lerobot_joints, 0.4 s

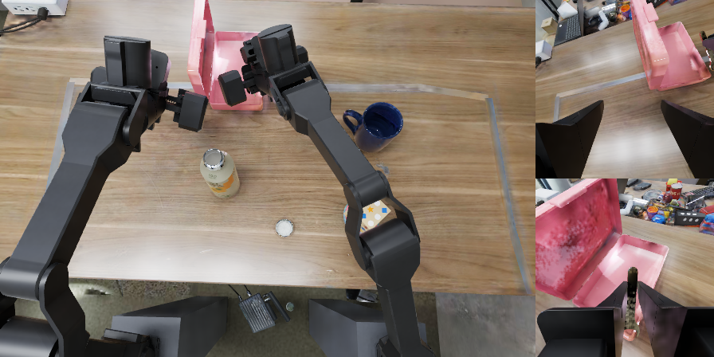R joints 25 139 120 -20 -6 2, 587 45 108, 66 42 -62, 47 -88 -9, 10. L joints -7 102 89 -36 -8 10, 480 211 182, 65 6 -76, -17 -96 -22, 65. Camera 150 2 753, 28 1 -96, 2 -100 0
{"right_j1.pos": 25.2, "right_j2.pos": 138.5, "right_j3.pos": 119.8, "right_j4.pos": -19.9, "right_j5.pos": -5.5, "right_j6.pos": 2.2, "right_grip.pos": 11, "left_j1.pos": -7.4, "left_j2.pos": 102.0, "left_j3.pos": 88.7, "left_j4.pos": -36.4, "left_j5.pos": -8.3, "left_j6.pos": 9.9, "left_grip.pos": 76}

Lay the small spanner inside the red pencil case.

{"right_j1.pos": 27.5, "right_j2.pos": 150.1, "right_j3.pos": 132.1, "right_j4.pos": -19.6, "right_j5.pos": -4.6, "right_j6.pos": -3.8, "right_grip.pos": 3, "left_j1.pos": -7.5, "left_j2.pos": 102.0, "left_j3.pos": 88.7, "left_j4.pos": -36.4, "left_j5.pos": -8.3, "left_j6.pos": 9.9, "left_grip.pos": 75}
